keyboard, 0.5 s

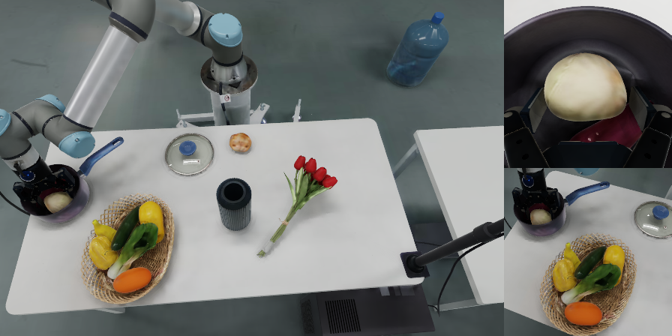R -593 917 376, 11 95 -29, -93 0 -36, 84. Camera 960, 1 88 48, 100 -1 0

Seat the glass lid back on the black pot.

> a3 r23 w8 x2
